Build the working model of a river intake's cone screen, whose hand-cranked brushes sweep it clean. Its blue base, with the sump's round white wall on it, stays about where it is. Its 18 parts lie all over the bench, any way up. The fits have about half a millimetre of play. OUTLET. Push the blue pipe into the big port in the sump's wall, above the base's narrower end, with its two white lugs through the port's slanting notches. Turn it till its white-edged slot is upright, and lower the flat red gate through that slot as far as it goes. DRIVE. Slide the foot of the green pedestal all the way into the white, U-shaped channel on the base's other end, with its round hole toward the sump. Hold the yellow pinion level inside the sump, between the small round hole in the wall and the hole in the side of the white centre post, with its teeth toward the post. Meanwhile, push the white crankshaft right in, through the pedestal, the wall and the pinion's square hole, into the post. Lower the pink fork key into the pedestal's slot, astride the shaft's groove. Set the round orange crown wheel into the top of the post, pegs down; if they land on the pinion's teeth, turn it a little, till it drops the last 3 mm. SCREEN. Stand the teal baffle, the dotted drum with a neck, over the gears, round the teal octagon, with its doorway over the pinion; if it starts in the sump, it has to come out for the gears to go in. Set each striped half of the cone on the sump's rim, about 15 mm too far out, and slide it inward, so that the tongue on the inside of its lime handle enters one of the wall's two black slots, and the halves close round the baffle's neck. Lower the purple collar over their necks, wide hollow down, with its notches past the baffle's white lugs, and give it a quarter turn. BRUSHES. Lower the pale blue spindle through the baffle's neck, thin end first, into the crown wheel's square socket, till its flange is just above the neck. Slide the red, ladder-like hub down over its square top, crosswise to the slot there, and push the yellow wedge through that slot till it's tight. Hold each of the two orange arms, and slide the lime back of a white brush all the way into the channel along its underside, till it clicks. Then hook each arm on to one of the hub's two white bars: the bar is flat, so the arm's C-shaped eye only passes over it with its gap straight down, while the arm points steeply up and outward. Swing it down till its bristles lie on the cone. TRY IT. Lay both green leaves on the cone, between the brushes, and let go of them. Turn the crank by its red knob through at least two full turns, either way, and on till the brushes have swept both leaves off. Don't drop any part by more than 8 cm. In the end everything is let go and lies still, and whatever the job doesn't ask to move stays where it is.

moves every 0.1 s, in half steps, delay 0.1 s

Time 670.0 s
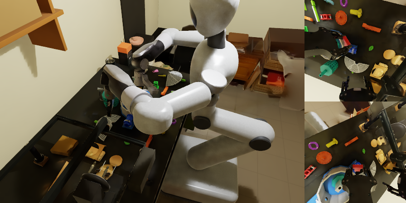C544 R479704445493587451420466451039e529643542 L442698437483597519491518402057e497618362

R475484501468532476490
R476486503468534476490
R472486504468534476490
R470488505470534476490
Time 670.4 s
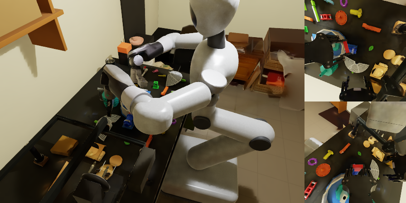C544 R474700445494574433406473479039e533651546 L442698437483597519491518402057e497618362

R468488503470536477490
R466490504471538479490
R464492506471536479490
R471502507476530482490
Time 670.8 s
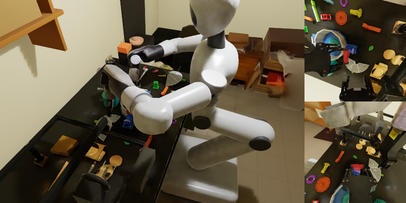C544 R467697445485559421401487509039e538660547 L442698437483597519491518402057e497618362

R473512508481528485490
R481534506486520488490
R488552503489512493490e522544483
R496550499494506495490e516536483
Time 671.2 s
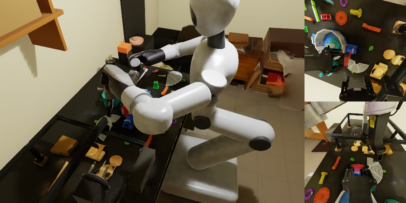C544 R462701446476551417404498527039e542667546 L442698437483597519491518402057e497618362

R501540498
R500518500
R502508499
hold
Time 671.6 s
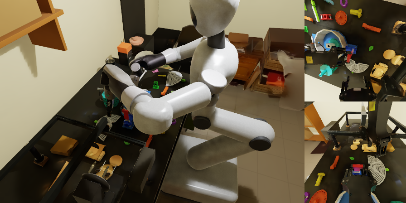C544 R461708446475550417404500529039e544671544 L442698437483597519491518402057e497618362

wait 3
R501502502501500502490
R504504505503500503490
R503510503
R501516502
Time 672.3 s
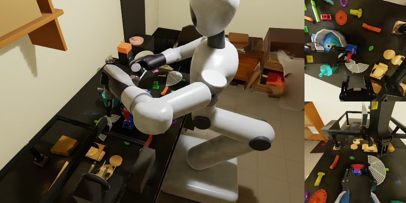C544 R462708446475550417404499528039e545671545 L442698437483597519491518402057e497618362

R499520502
R498520501
R501522502
R501522502
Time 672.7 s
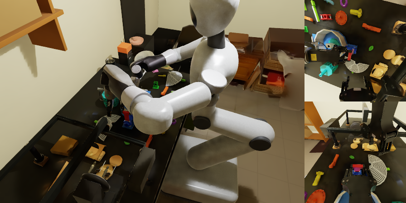C544 R462712446475550417404499528039e545672544 L442698437483597519491518402057e497618362

R499522502
R499522502
R499522502
R498520501
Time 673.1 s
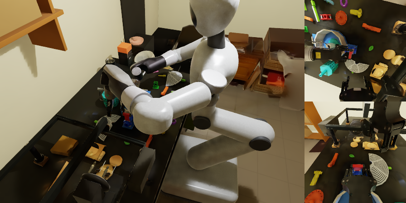C544 R462716446475550417404499528039e545673543 L442698437483597519491518402057e497618362

R500514500
R501512502
R499514502
R499516502
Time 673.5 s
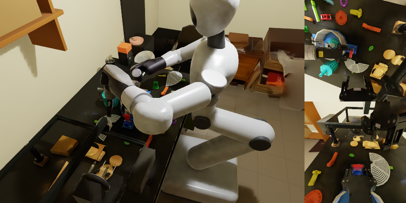C544 R462718446475550417404499528039e546674543 L442698437483597519491518402057e497618362

R500514500
R500512500
R499512502
R499512502
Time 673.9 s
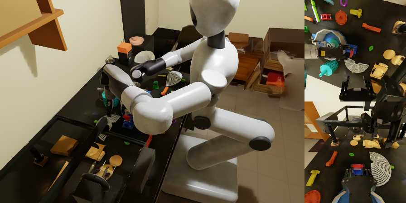C544 R462720446475550417404499528039e546675542 L442698437483597519491518402057e497618362

R501512502
R501512502
R499510502
R499510502
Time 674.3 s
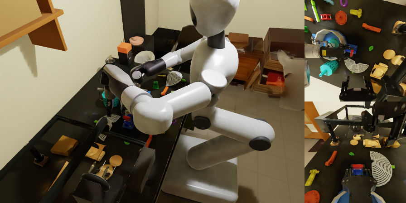C544 R462722446475550417404499528039e546675541 L442698437483597519491518402057e497618362

R499510502
R501508502
R501508502
R499508502
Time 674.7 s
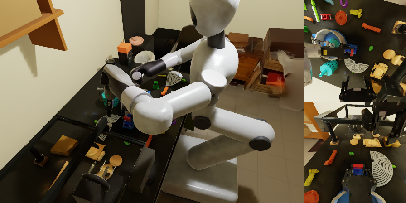C544 R462723446475550417404499528039e546675541 L442698437483597519491518402057e497618362

R499510502
R501512502
R501514502
R501514502
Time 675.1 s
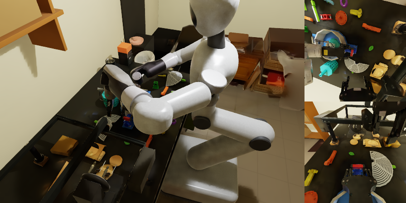C544 R462724446475550417404498528039e546676541 L442698437483597519491518402057e497618362

R501514502
R500500500500500500490
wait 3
R500502500500500500514
R500502500500500500513
R500502500500500500511
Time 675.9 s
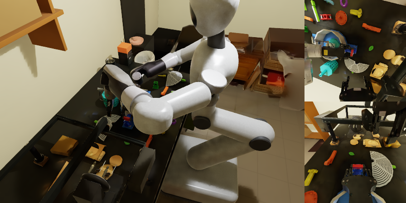C544 R462724446475549417404498528044e546676541 L442698437483597519491518402057e497618362

hold
hold
hold
R505490515 L499500517503492497500
R509482529 L496500537508486493500
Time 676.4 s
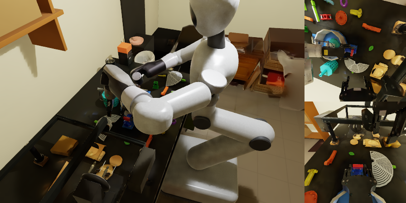C544 R462724446475549417404498528051e546675542 L442698438484597519493518402057e497618363

R513470552 L493498562514476490500
R519462565502500501500 L492498579519468486500
R534466586511496507500 L492498598523464485500
R549472594516492512500 L490498607525460484500
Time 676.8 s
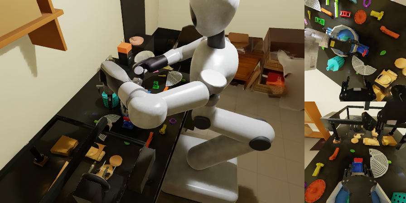C544 R467718457476551417404497526051e551673550 L440697452487595528514529405057e493619370

R560484603523490514500e568474574 L491498611526458482500
R568490603528490517500e574474568 L491498609526458482500e479540554
R569492600524496512500 L491500595523464485500e483542549
R569492600523500506500 L498502584521470486500
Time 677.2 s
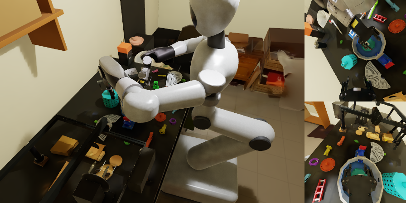C544 R479716477476562425403483518051e564667564 L437696474486590541546542422057e488624380

R567492605520508498500 L497500559514478490500
R565490606517514493500 L498500542508486493500
R558498610520512490500 L498500521505494496500
R553508614525510486500e561466522 L502502508
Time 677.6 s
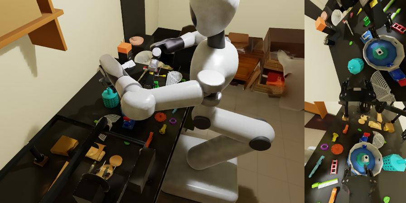C544 R493715497474572436404483520051e580657575 L436696485486587547559546433057e486628387

R542518615528506483500e541476513
R539524611530504481500
R532528614532502482500
R527530613532500482500
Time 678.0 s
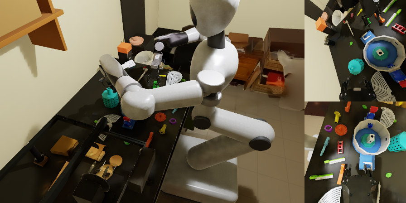C544 R502719521482587454403491520051e588652578 L437696485486587547559546433057e486628387

R523528598526500484500
R518522582523500487500
R515514558516500491500
R509508539510500493500
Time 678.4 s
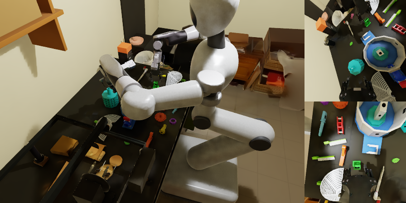C544 R507725539493595471402499519051e587649579 L437696485486587547559546433057e486628387

R504504522505500496500
R497500505
hold
hold
